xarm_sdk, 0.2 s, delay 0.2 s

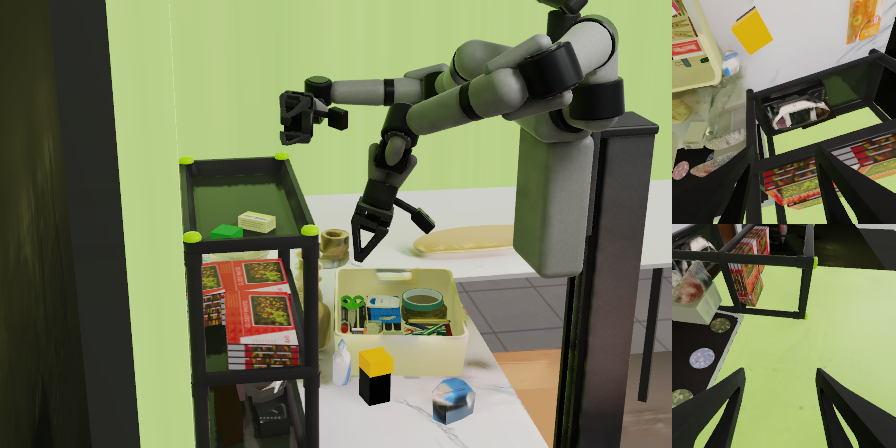R 470 -259 430, 43 90 -11, 0 12 99, 58. L 394 130 303, 32 10 -94, 26 95 19, 49. Camera 753 1793 1003, -17 -92 -35, -98 19 0
right.set_servo_cartesian([470.2, -259.2, 429.8, 96.5, 2.9, 154.6])
right.set_gripper_position(548)
left.set_servo_cartesian([393.8, 130.1, 303.4, 168.7, 16.4, 161.4])
left.set_gripper_position(466)

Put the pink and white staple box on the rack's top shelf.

right.set_gripper_position(556)
left.set_servo_cartesian([376.0, 98.5, 269.0, 170.5, 15.8, 165.0])
left.set_gripper_position(474)
